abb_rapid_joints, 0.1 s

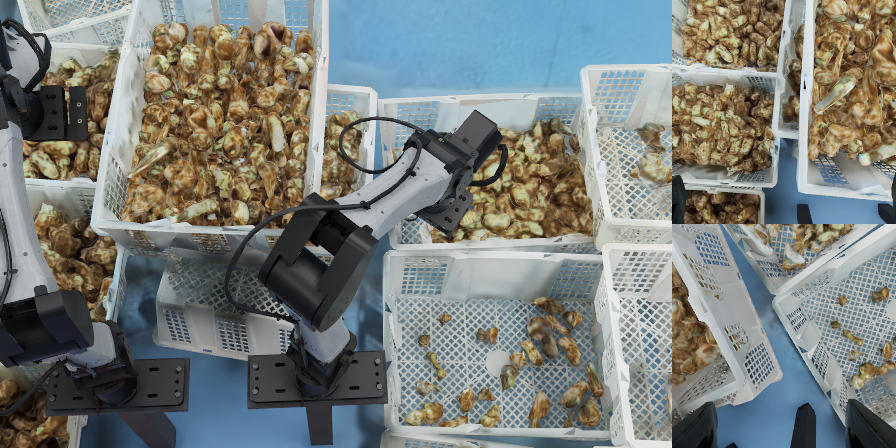R joints -43 85 60 -53 -11 -7, 237 -325 487, 28 0 -96, -55 -82 -16, 63. L joints 13 77 99 -83 6 11, 276 197 702, 49 1 -87, 1 -100 -1, 98. Camera -352 -164 1627, 44 -2 -90, -4 -100 0
T_ROB_R: MoveAbsJ [-43.2,84.8,59.6,-52.9,-11.4,-6.9], vmax, fine, tool0;
T_ROB_R: g_MoveTo 62.6;
T_ROB_L: MoveAbsJ [13.4,76.8,98.9,-83.5,5.7,11.5], vmax, fine, tool0;
T_ROB_L: g_MoveTo 98.2;

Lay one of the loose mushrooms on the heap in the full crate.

T_ROB_R: MoveAbsJ [-47.0,90.9,57.8,-47.6,-11.4,-2.7], vmax, fine, tool0;
T_ROB_R: g_MoveTo 56.8;
